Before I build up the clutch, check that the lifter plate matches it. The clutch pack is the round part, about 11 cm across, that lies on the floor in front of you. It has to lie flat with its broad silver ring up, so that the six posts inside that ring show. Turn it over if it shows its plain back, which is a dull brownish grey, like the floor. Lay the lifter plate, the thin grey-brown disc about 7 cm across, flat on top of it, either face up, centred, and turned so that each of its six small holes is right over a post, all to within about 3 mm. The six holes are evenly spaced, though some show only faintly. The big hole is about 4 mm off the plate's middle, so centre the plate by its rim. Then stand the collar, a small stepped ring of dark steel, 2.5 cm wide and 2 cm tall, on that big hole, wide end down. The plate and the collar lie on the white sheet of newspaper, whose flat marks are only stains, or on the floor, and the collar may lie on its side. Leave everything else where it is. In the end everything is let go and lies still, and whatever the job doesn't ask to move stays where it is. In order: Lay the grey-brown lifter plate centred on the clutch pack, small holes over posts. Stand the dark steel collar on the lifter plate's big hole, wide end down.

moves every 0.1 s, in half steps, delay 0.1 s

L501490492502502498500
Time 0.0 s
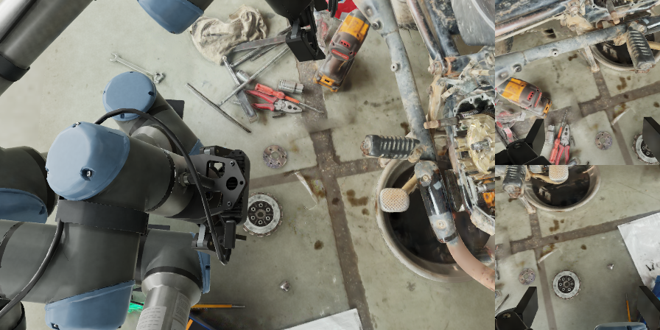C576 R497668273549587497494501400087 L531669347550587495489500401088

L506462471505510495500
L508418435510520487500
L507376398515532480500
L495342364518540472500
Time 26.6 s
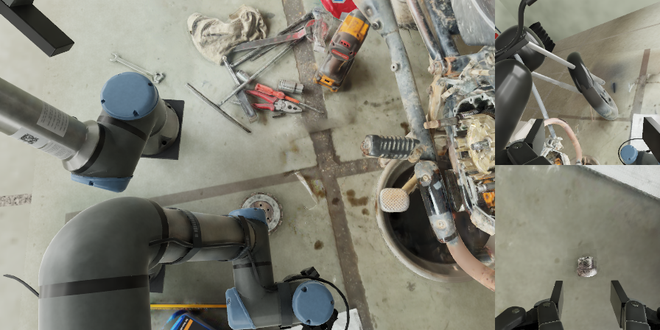C576 R522784241490599512420499440037 L466561271571536440431551449088

R502510496531496524500
R502510496531494524500
R503510494531494524500
R503510494531494524500
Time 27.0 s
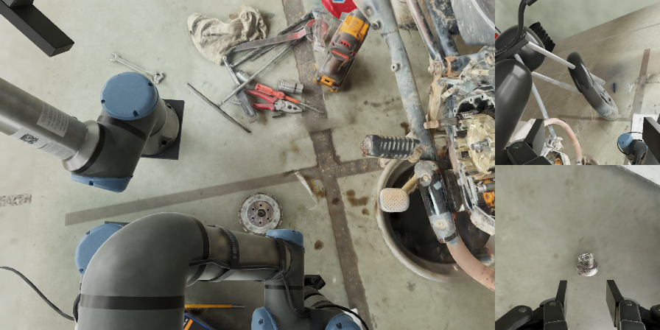C576 R523786240474591531422499437037 L466561271571536440431551449088

R503510494531496524500
R501510496533496526500
R502510496533496526500
R502512496527496522500
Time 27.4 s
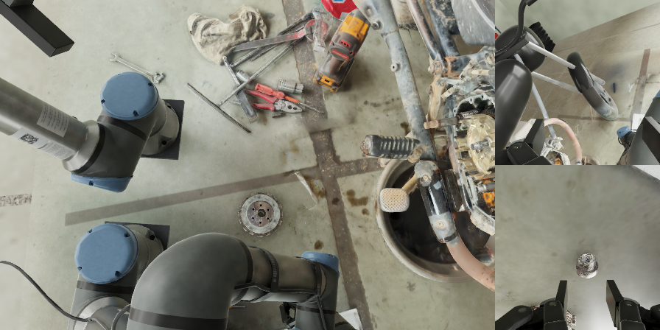C576 R523787240459578547424499435037 L466561271571536440431551449088

R501514496522496517500
R498514498516498514500
R500508498511498509500
R500508500505500505500
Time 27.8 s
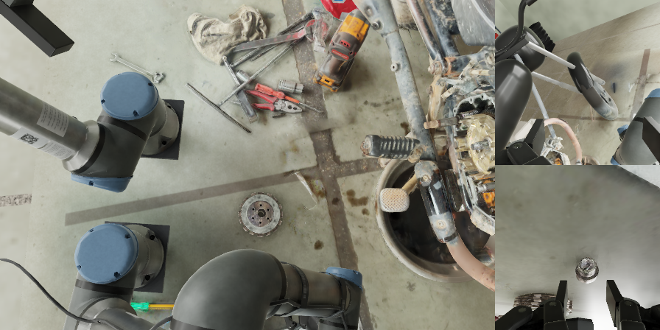C576 R523789239451568555426500433037 L466561271571536440431551449088

R498508500
R498512502
R498510502
R498510502
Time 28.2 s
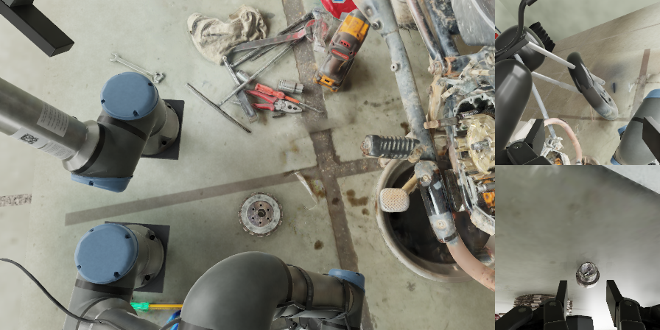C576 R523791239450567555426500433037 L466561271571536440431551449088

R498508502
R498508502
R498508502
R496508501
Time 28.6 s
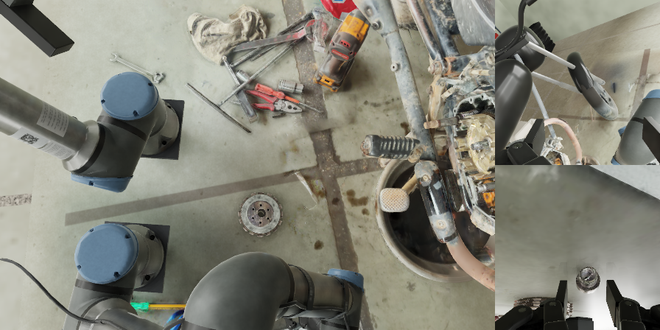C576 R523792239451567555426500433037 L466561271571536440431551449088

R496506501
R498506502
R498506502
R498506502
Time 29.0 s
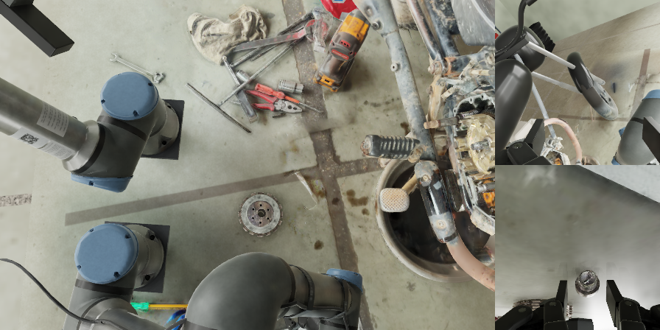C576 R523793240450567555426500433037 L466561271571536440431551449088

R498506502502500502500
R498506502
R498506502
R500506502
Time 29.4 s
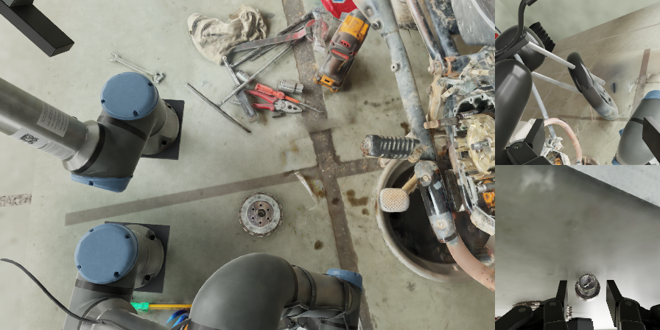C576 R523794240450566556426500433037 L466561271571536440431551449088

R500506502
R498504502
hold
hold
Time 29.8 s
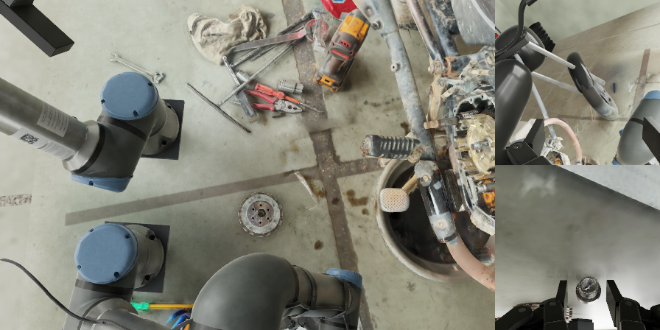C576 R523795240450566556426500433037 L466561271571536440431551449088

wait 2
R500500500500500500463
R500500500500500500463
R500500500500500500464
R500500500500500500479
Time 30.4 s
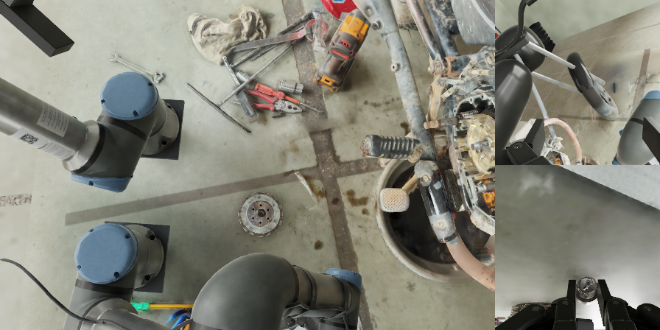C576 R523795240450566556426500433020 L466561271571536440431551449088

R500500500500500500480
R500500500500500500480
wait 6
R500494500
R500488500
R500478502
R500470502498500498490
R499468510492504497490
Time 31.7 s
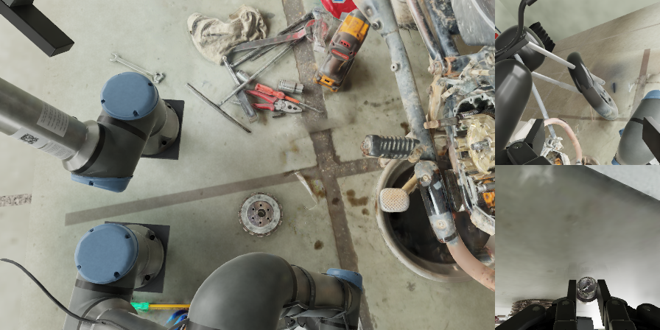C576 R522792240450566556426500433020 L466561271571536440431551449088

R496472516484506496490
R498478518482506496490
R496478518483506494490
R495478520483506494490
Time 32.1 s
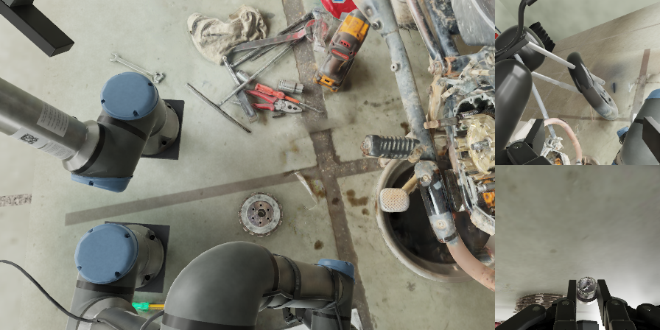C576 R522788243453572551423496436020 L466561271571536440431551449088

R495478522481508493490
R497478522481508493490
R495478522481508493490
R495480522480506495490
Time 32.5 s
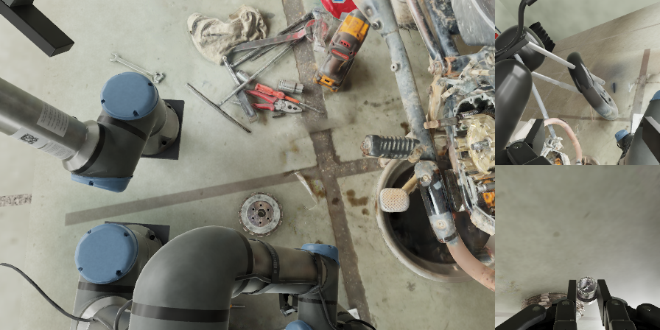C576 R520784247459580544420491441020 L466561271571536440431551449088

R495486524476508495490
R495492526473510492490
R493494523477510491490
R495496526477510493490
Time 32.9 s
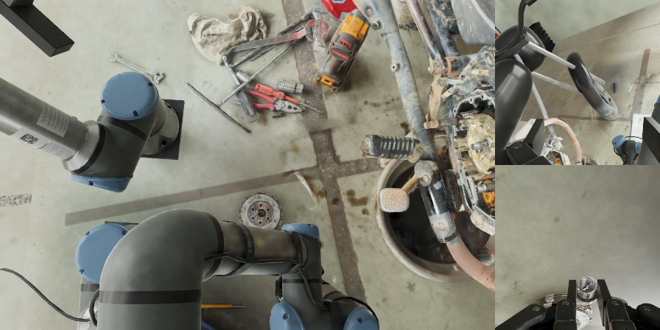C576 R519782252464587533416486447020 L466561271571536440431551449088

R495496526475510493490
R495498526473510492490
R493498523473510490490
R495498526473510492490
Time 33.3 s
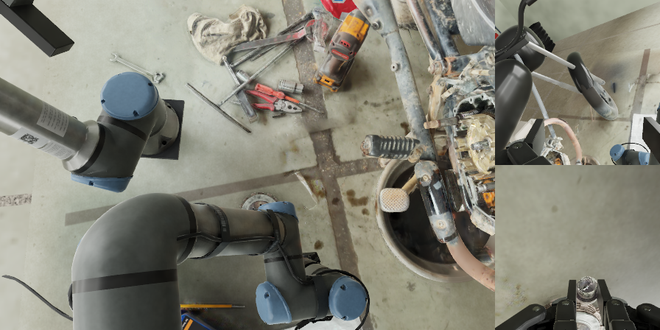C576 R518782256470593521412482455020 L466561271571536440431551449088

R495496526475510493490
R495496526475510493490
R493498525473510492490
R495498526475510493490
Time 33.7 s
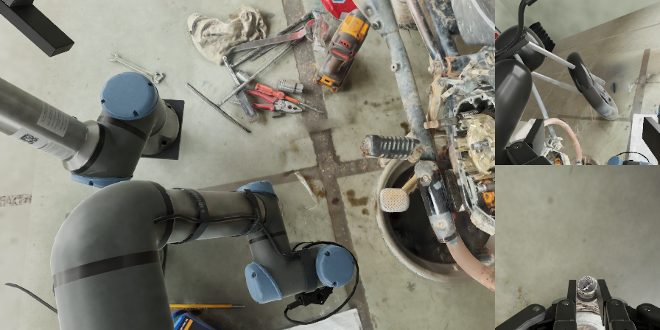C576 R516782261475597506409479465020 L466561271571536440431551449088

R495498526475510493490
R495496526475510491490
R495496526475508493490
R495496524475510493490
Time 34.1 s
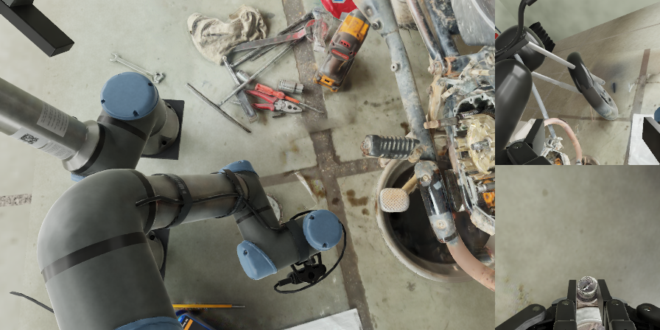C576 R515782266480598492406478474020 L466561271571536440431551449088

R493498525473510492490
R495496526475510491490
R493498525475510493490
R493496525473510492490
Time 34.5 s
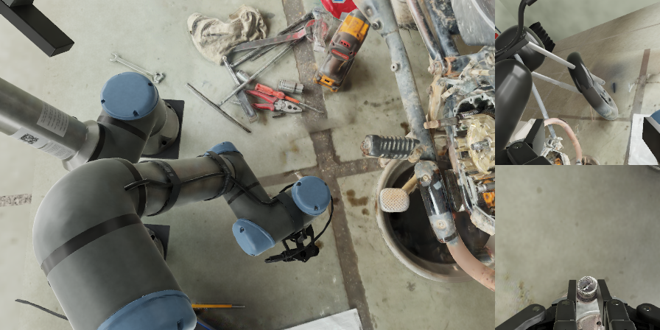C576 R514782270483596477404479484020 L466561271571536440431551449088

R495498526475510493490
R495496526475510493490
R494498528475510493490
R494496528475510493490
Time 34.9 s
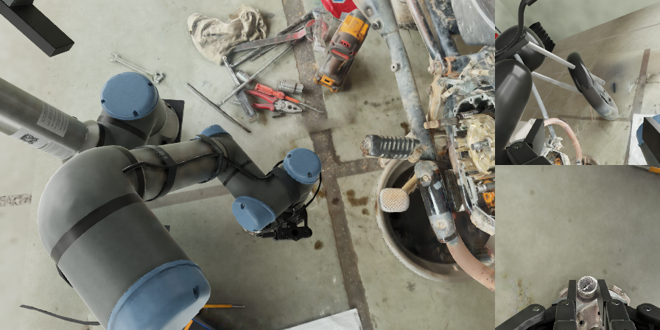C576 R512781275485591462402481494020 L466561271571536440431551449088

R495498526475510493490
R495496526473510492490
R495498526475508493490
R495496524477508493490
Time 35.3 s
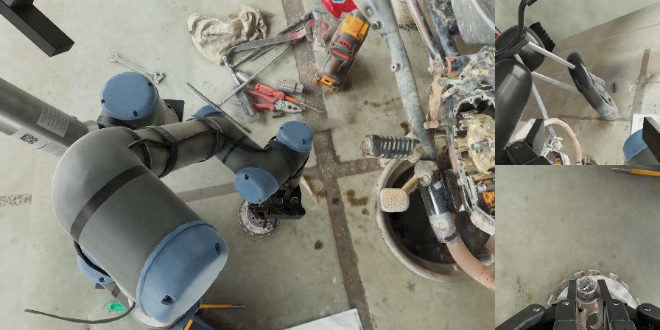C576 R511781280486584448401485503020 L466561271571536440431551449088

R495498522481508493490
R495496522481508493490
R498498516486506496490
R498496514486504496490
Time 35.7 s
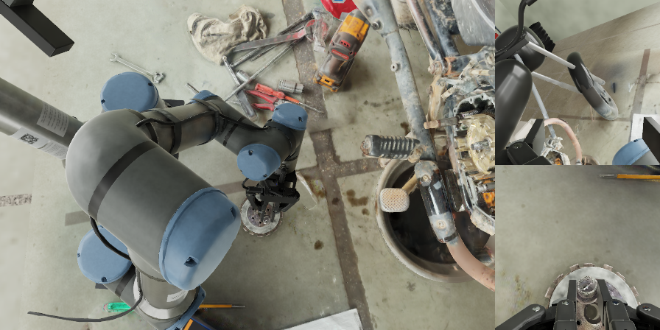C576 R510781283486578439401490509020 L466561271571536440431551449088

R498498514488504496490
R496496516486504496490
R498498514488506496490
R498496512488504496490
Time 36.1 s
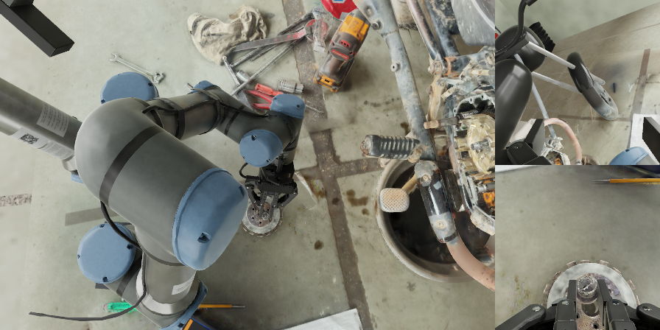C576 R509780285486573434401492512020 L466561271571536440431551449088

R499498510490504497490
R499498510492502497490
R499498510492504497490
R499498510492502497490
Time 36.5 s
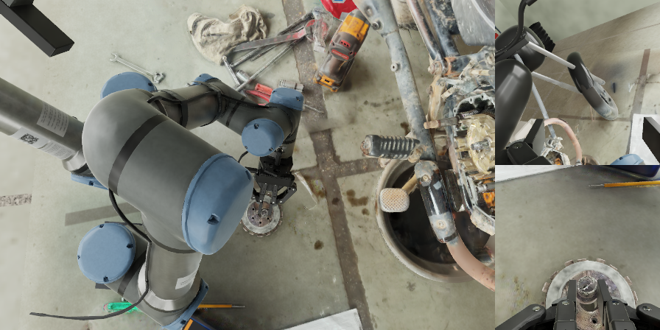C576 R509780287486570430401495515020 L466561271571536440431551449088

R499498508492502499490
R499498506494502499490
R501498506
R499498508496502498490
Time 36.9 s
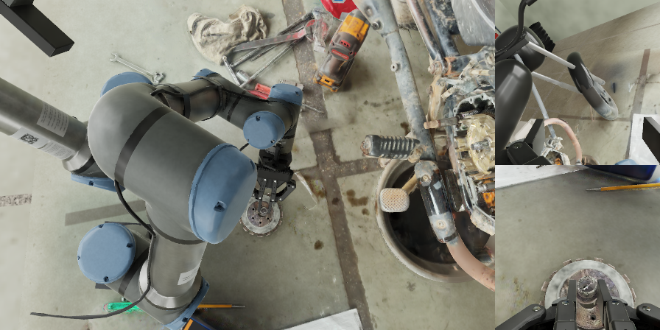C576 R508780288485567427402496517020 L466561271571536440431551449088

R499498508496502498490
R499498506494502497490
R501498506
R499498506496502499490
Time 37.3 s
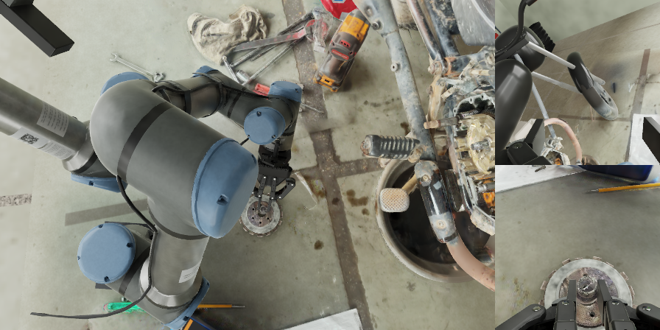C576 R508780289485565426402498518020 L466561271571536440431551449088

R499498506496502499490
R499500506494502499490
R499500506494502499490
R499498506
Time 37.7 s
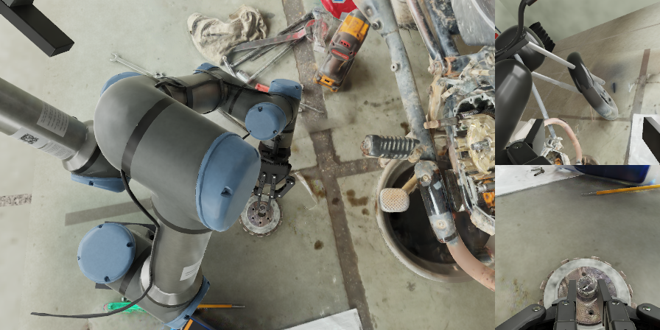C576 R508780290484563424402499519020 L466561271571536440431551449088

R499498506496502498490
R499498504
hold
hold
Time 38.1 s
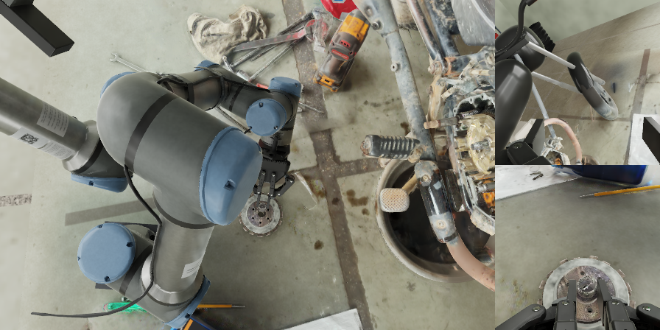C576 R508779291484562423402500520020 L466561271571536440431551449088

hold
R502504498
R502508496
R501512494
R499512492
R499510492
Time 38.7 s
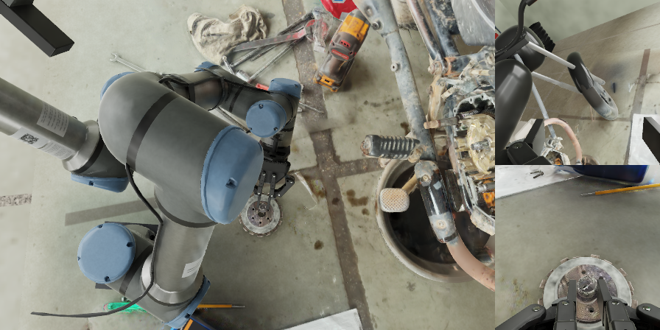C576 R508781290485562423402500520020 L466561271571536440431551449088

R501510494
R501508494
R501508494
R499506494
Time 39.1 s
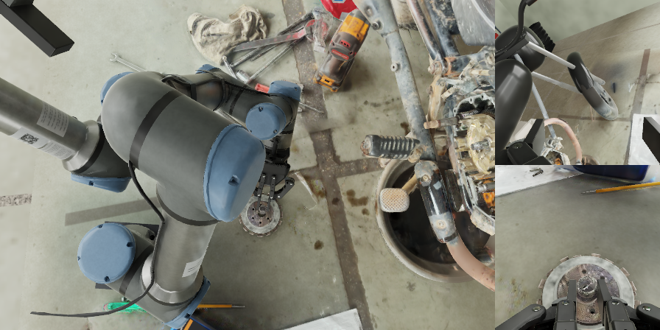C576 R508782289485562423402500520020 L466561271571536440431551449088

R499506496
R500506498
R500506498
R500506498
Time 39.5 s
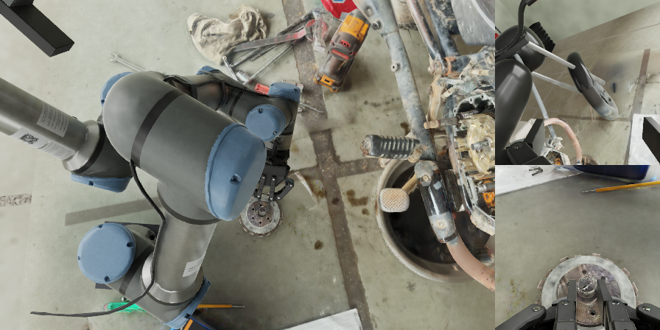C576 R508783289484562423402500520020 L466561271571536440431551449088

R501506496
R501508496
R501506496
R500506498
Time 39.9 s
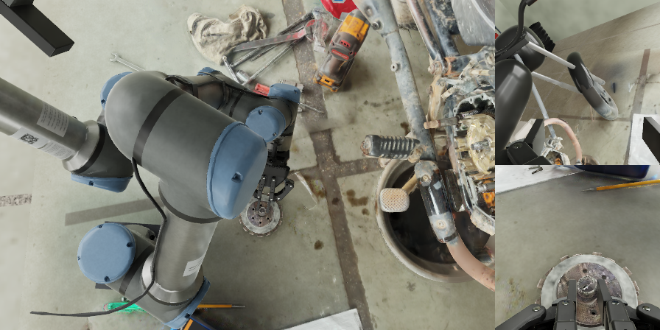C576 R508785289484562423402500520020 L466561271571536440431551449088

R501506496
R499506496
R499506496
R500504498
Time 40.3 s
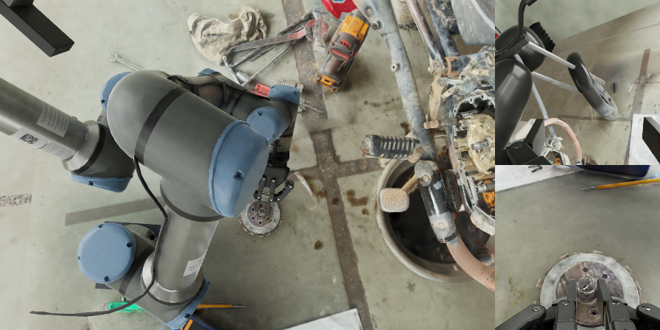C576 R508785288484562423402500520020 L466561271571536440431551449088

hold
hold
hold
hold
R500500500500500502530
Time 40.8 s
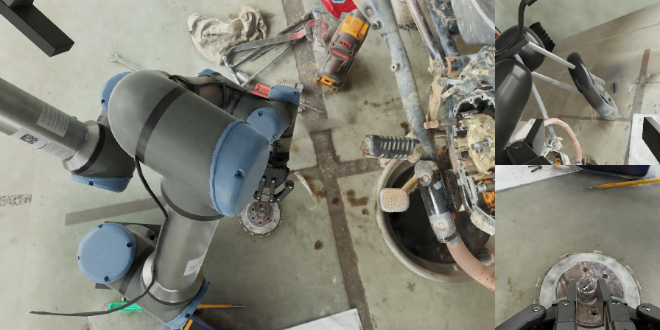C576 R508786288484562423402500520020 L466561271571536440431551449088

R500500500500500502530
R500500500500500502530
R500500500500500500521
R500500500500500500510
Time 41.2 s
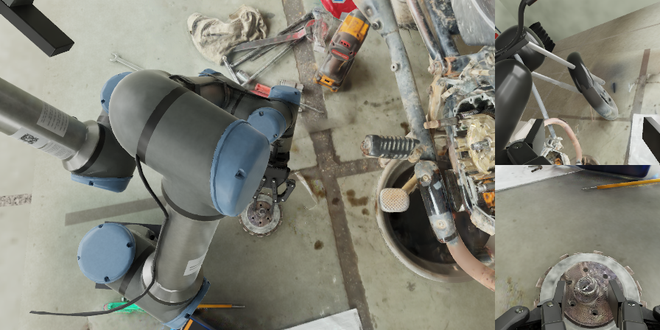C576 R508786288484562423402500520050 L466561271571536440431551449088

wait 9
R500494502
R499488504
R501478510
R502474512
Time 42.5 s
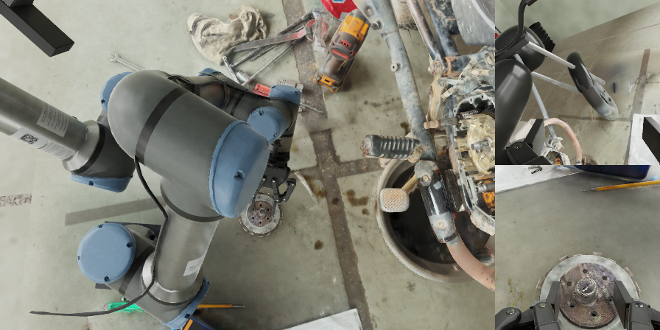C576 R508784288484561423402499520050 L466561271571536440431551449088

R504472515
R504472515
R504472517
R504472517
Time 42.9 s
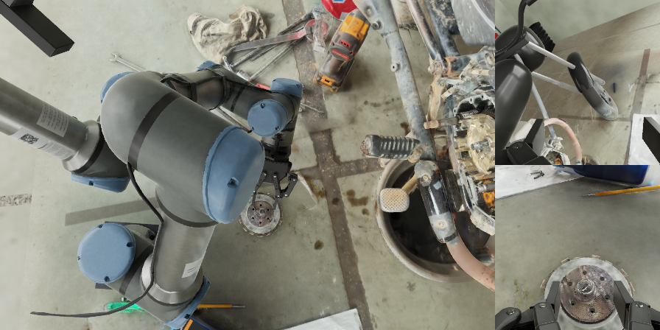C576 R508779291484561423402500520050 L466561271571536440431551449088

R502474514
R502474514
R502478512
R502480512
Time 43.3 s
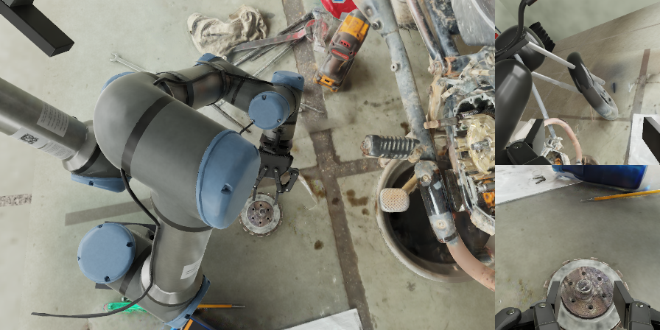C576 R509775293484561423402500520050 L466561271571536440431551449088

R501488508
R501494504
hold
hold
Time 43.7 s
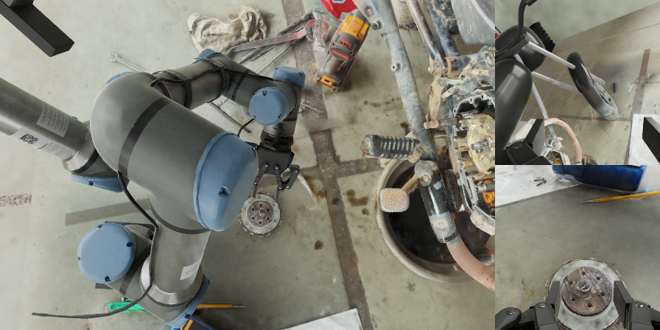C576 R509773294484561423402500520050 L466561271571536440431551449088

hold
hold
hold
hold
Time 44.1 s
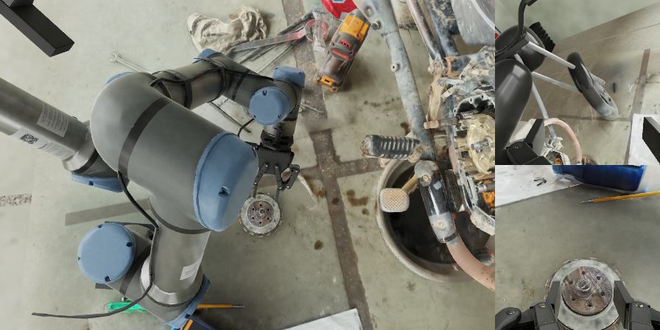C576 R509773294484561423402500520050 L466561271571536440431551449088

hold
hold
hold
hold
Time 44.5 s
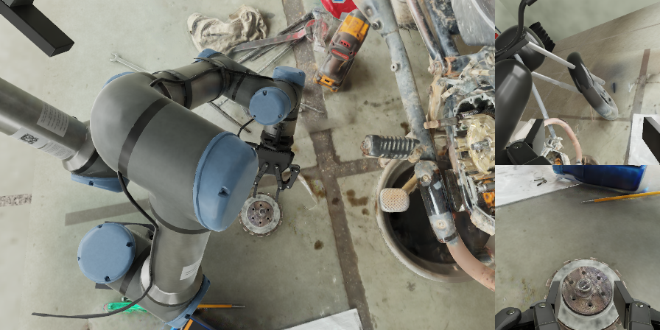C576 R509773294484561423402500520050 L466561271571536440431551449088

hold
hold
hold
hold
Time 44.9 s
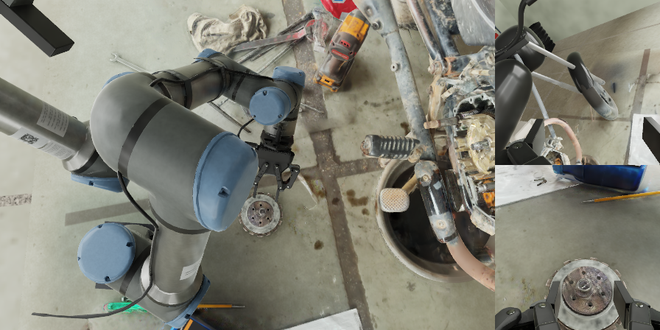C576 R509773294484562423402500520050 L466561271571536440431551449088

done
